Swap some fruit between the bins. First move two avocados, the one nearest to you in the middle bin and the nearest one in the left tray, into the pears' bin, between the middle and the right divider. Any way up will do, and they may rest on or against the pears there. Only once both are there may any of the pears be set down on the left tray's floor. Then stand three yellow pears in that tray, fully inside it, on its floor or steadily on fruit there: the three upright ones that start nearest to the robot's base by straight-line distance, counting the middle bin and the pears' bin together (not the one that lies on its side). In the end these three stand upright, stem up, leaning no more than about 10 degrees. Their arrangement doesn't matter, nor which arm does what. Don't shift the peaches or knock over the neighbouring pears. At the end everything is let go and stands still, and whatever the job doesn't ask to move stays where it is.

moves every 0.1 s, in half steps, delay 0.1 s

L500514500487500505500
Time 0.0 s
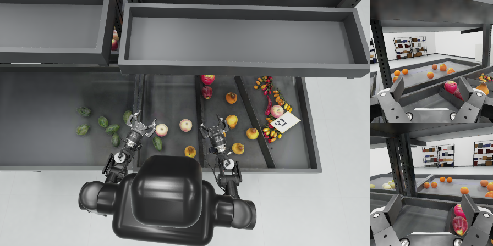C572 R537767352467491594594507533088e561755233 L458766352549489587413491548088e414755239

L501528498474500513500
L500538493462502520500e453484494
L501546491454502524500e447484507
L502546487452504527500
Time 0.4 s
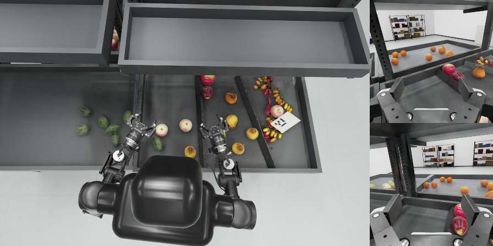C572 R537767352467491594594507533088e561755233 L458774352548515586413494550088e410753238

L504542488451502525500
L504540488451502525500
L505538486450502526500
L503536485450502526495e404438643
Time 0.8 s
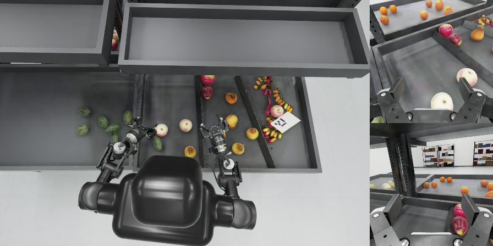C572 R537767352467491594594507533088e561755233 L458786349542555572415497553088e404751246

L506532485451502525495e373384694
L484560470439502536500e390350718
L462582459427498546500e437336724
L445594452434474532500e465382656
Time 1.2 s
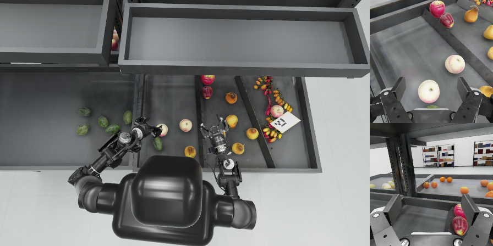C572 R537767352467491594594507533088e561755233 L466789346543572555417506556083e394743266

L433596449446450519500e478410602
L438594442459434503500e488386606
L452584440470430494500e503408587
L459574440478430490500e512450552
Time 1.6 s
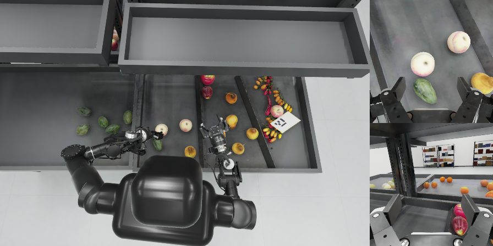C572 R537767352467491594594507533088e561755233 L463803337531586541407519530083e391728285

L470566438483434486500e514500512
L492576431487448484500
L502592426486454481500
L501596442489470488500
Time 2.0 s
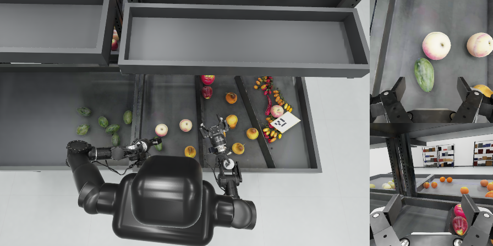C572 R537767352467491594594507533088e561755233 L458817326522588543406531485083e393727289

L500586468495482494500e531544480
L498548489497492498500e521520498
L497518493
hold
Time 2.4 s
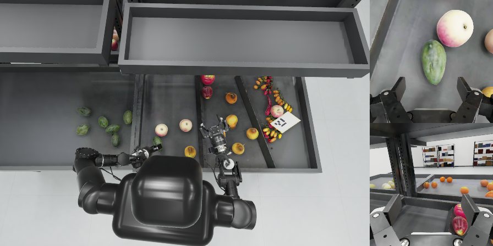C572 R537767352467491594594507533088e561755233 L458831320521588542410535473083e397736284

hold
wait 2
L508526513
L516552526
L517560529
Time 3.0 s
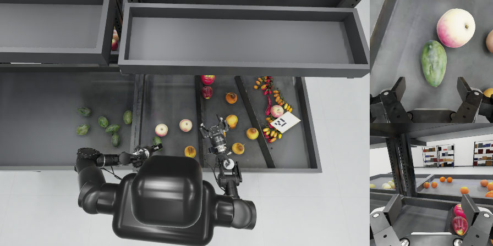C572 R537767352467491594594507533088e562755233 L459834322522588541410535473083e400737284

Re533492506 L515556525
Re539490507 L511546520
L509540516
L506520509500500500460
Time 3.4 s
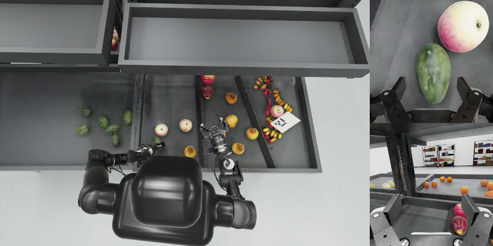C572 R537767352467492594594506534088e566754234 L462845327522588542410535473083e408742284

L502502501500500500460
Re530492509 L500496500500500500460
Re533490508 L497496501502500501460
L498494503502500501460
